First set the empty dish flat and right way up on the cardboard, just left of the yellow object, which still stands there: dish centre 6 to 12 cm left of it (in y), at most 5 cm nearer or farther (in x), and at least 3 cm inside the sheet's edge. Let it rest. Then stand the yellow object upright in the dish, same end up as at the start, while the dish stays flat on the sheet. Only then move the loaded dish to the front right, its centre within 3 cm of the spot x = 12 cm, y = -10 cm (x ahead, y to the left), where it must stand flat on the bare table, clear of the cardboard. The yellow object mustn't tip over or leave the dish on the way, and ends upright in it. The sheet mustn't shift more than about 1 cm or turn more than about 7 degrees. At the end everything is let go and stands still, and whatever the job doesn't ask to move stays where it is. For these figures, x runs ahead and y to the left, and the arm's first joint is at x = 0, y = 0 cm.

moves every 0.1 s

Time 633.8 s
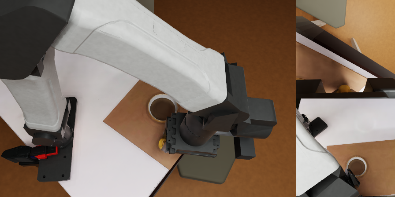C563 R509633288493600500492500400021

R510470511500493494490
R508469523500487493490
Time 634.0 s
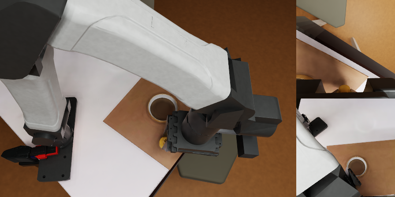C563 R509629289492600500494500400021

R504478540500481494490
R504488551500477493490
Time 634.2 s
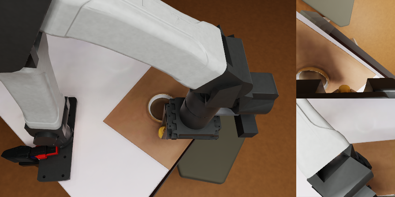C563 R508628296493600499506500400021

R502494549500479494490
R499497543501482495490
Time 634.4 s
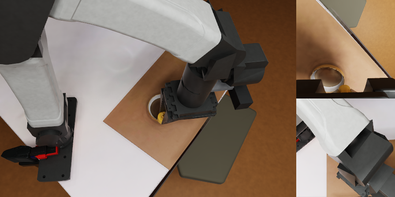C563 R508628304495600499519500402021

R499497531501488496490
R498498523501492497490
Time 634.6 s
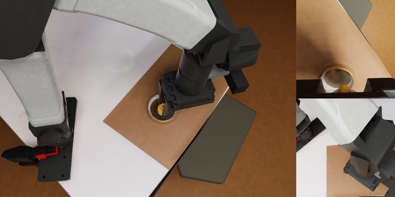C563 R508628308496600499525500403021

R499498513500496498490
R499497508
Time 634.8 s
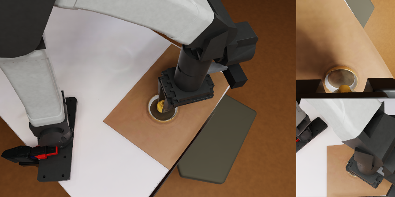C563 R508628310496600499528500404021

R499497505
R500497505
R500497505
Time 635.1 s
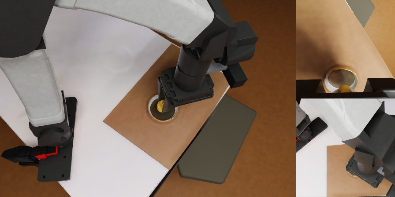C563 R508628310496600499528500404021

R499497505
R500497504
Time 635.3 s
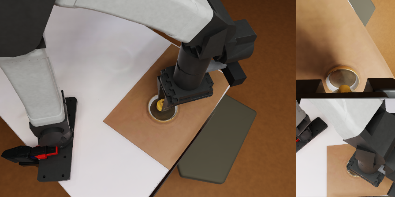C563 R508628310496600499529500404021

R500497503
R500497502
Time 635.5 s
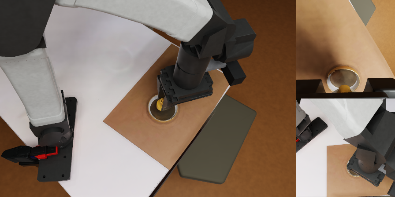C563 R508628311497600499529500404021

R501497501
R501497500
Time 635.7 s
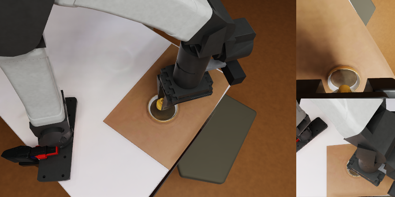C563 R508628311497600499529500404021

R501498500
hold
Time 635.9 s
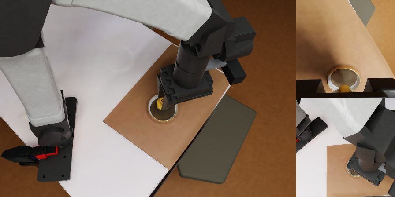C563 R508627311497600499529500404021

hold
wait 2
R501505502
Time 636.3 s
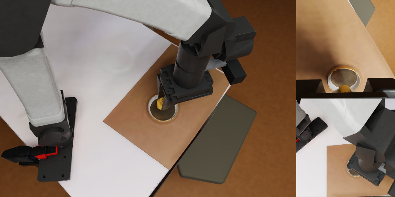C563 R508627311498600499529500404021

R502510505
R501515505
